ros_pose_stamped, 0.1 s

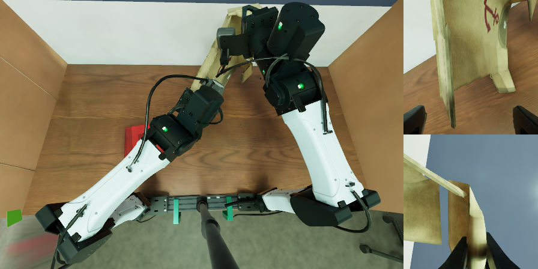R 472 -105 507, 98 15 -9, 6 22 97, 12. L 338 12 328, 80 -14 -58, -41 -84 -36, 69. Camera 65 30 785, 32 -4 -95, -3 -100 4
right_pose: {position: {x: 0.4721, y: -0.1048, z: 0.5066}, orientation: {x: 0.420, y: 0.607, z: 0.462, w: 0.491}}
right_gripper: {position: 0.0121}
left_pose: {position: {x: 0.3384, y: 0.0123, z: 0.3281}, orientation: {x: -0.846, y: 0.276, z: -0.452, w: 0.066}}
left_gripper: {position: 0.0689}

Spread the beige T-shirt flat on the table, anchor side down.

right_pose: {position: {x: 0.4720, y: -0.1048, z: 0.5066}, orientation: {x: 0.420, y: 0.608, z: 0.461, w: 0.491}}
right_gripper: {position: 0.0000}
left_pose: {position: {x: 0.3571, y: 0.0132, z: 0.3319}, orientation: {x: -0.845, y: 0.258, z: -0.464, w: 0.067}}
left_gripper: {position: 0.0692}
